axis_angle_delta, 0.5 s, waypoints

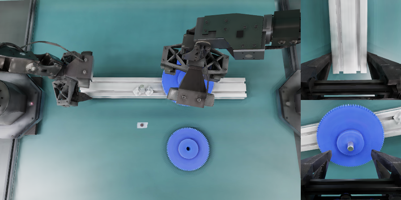R 68 -86 104, 1 1 -100, 18 98 1, 73. L 58 212 24, -1 -39 -92, -100 2 1, 60. Camera -140 -4 682, 23 4 -97, 0 -100 -4

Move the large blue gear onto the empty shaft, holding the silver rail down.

right position: -0.2 -0.3 -4.8; rotation: -0.94 -0.21 0.25 0.2; gripper: 7.4
left position: 0.0 0.0 0.0; rotation: -0.33 0.26 -0.91 0.1; gripper: 2.0
